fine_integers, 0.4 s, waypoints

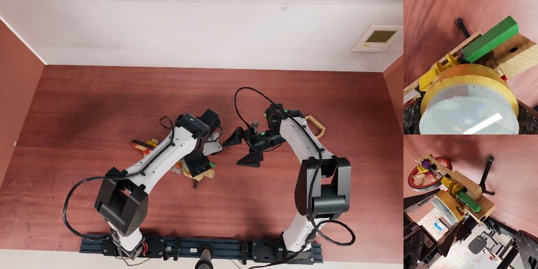R 304 -76 139, -22 82 -53, -47 -57 -68, 92. L 270 59 125, -9 3 -100, -86 -50 6, 79. Camera 47 17 934, 38 2 -93, 4 -100 -1
30446,-7583,13871,-21394,4051,5305,9154,27006,5907,12487,27052,-15548,-1460,7868

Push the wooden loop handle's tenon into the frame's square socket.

30444,-7584,13876,-21402,4039,5288,9254,26891,5993,12259,26503,-15888,-510,3727
